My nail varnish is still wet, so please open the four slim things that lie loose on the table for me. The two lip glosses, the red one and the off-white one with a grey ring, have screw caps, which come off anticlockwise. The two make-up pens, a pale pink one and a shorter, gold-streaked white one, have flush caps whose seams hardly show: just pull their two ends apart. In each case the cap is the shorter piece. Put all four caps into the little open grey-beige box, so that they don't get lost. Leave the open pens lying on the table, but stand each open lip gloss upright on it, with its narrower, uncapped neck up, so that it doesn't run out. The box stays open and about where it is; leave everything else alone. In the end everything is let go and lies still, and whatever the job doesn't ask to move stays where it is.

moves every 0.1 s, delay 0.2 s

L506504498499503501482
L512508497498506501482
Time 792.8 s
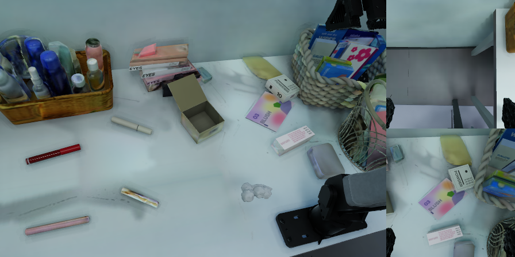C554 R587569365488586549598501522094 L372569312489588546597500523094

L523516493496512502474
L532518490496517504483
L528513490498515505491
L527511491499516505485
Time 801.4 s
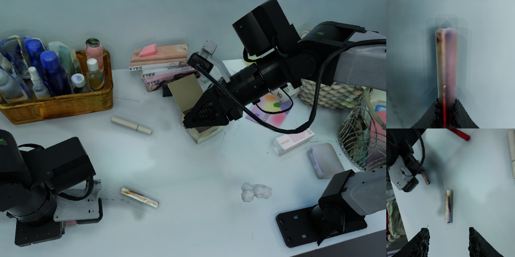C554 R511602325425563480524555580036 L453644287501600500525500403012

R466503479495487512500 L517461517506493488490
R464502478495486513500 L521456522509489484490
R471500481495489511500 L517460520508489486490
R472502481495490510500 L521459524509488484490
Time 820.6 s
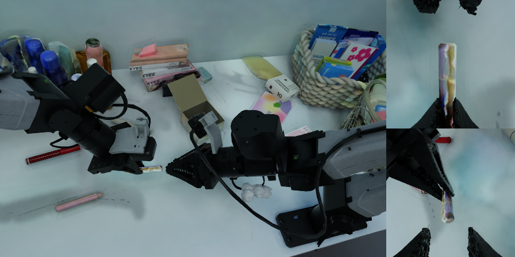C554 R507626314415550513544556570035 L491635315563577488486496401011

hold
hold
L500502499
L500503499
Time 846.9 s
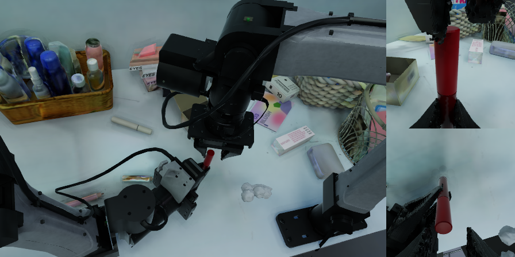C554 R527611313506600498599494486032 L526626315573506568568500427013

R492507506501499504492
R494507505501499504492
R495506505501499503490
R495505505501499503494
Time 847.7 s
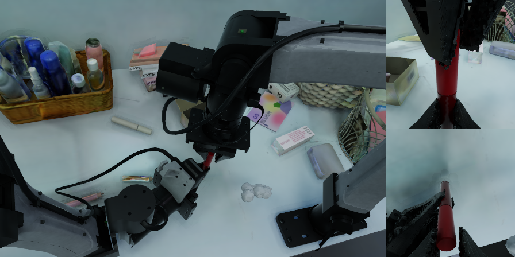C554 R526614314504600499599496486020 L526626315573506568568500427013

R497501503501499502481
R498500502501499502481
R499500501500499501487
R499499501500499500487
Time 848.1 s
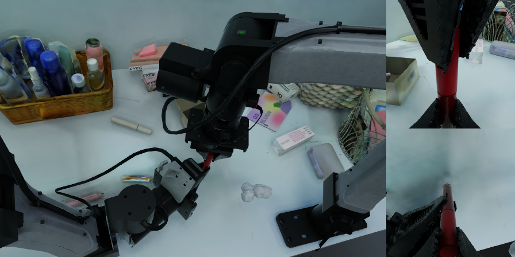C554 R525615315502600499599498487014 L526626315573506568568500427013

R499499500500500500487
R500499500
hold
R500499500500476500490
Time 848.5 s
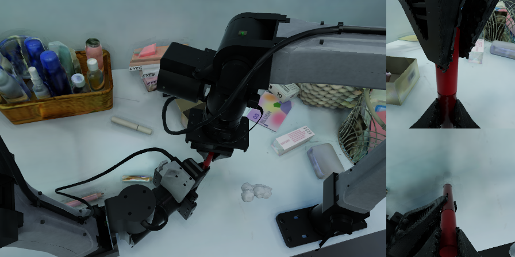C554 R525615315502600499599498487014 L526626315573506569569500427013

R500499500500452500490
R500499500500432500490
R500499500500422500490
R500499500500418500490
R500499500500415500490
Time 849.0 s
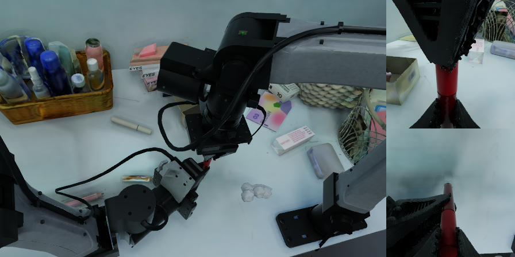C554 R525615315502600499589499546014 L526626315572506569569500427013

R499499500500414500490
R499499499500413500490
R499500499500437500490
R499500499500461500490
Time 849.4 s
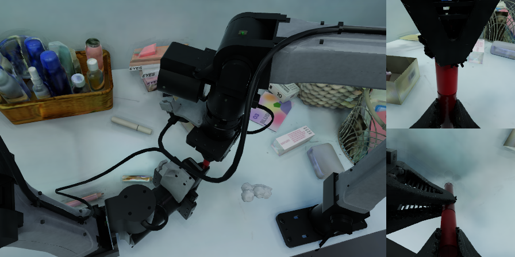C554 R525615315502600500537500593014 L526627315572507569569499428013

R499494498500480500490
R499488498500489500490
R499477498500494500490
R499467498500497500490
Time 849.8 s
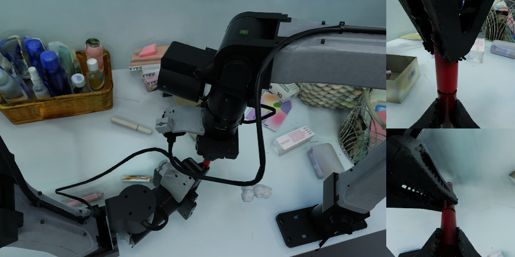C554 R525614316502600500506500600014 L526627315572507569569499428013

R499459498
R499457498
R498470503499499501490
R501486507498499500490
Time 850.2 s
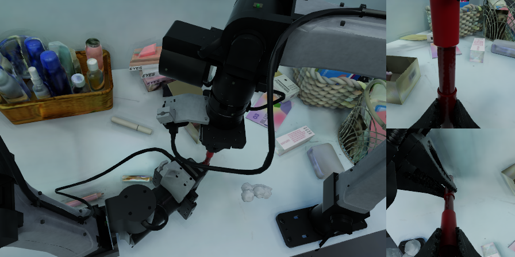C554 R525603316499600501504499600014 L526627315572507569569501428013

R506507518495500502490
R503515528494499507490
R500516524494498508490
R492515524494496514490 L500501500
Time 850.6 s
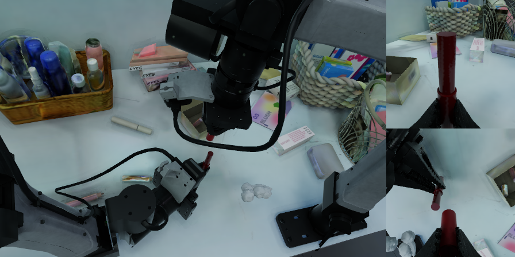C554 R527602325497600500507500600014 L526627315572507569569502427013

R486514524494495518490 L500502500
R485515526494495520490 L500503500
R484517531494496521490 L500506500
R481517531495495522490 L500508500
